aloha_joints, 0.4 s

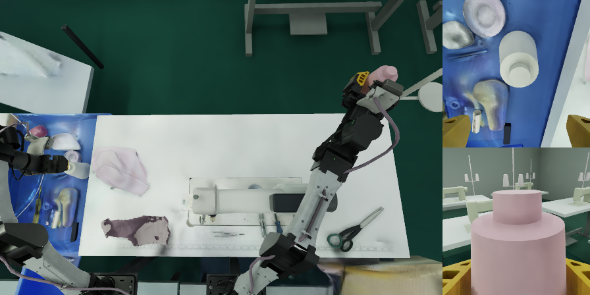R joints -31 133 127 10 1 -1, 590 -586 367, 85 -53 7, -53 -85 0, 60. L joints 26 137 131 -85 1 21, 415 428 93, -1 -2 -100, 8 -100 2, 73. Camera 296 -202 928, 22 3 -98, 0 -100 -3
[0.453, 2.392, 2.281, -1.477, 0.022, 0.369, 0.78, -0.537, 2.315, 2.212, 0.174, 0.022, -0.010, 0.63]

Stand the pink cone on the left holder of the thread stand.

[0.453, 2.392, 2.281, -1.477, 0.022, 0.369, 0.78, -0.553, 2.340, 2.200, 0.252, 0.016, -0.008, 0.20]
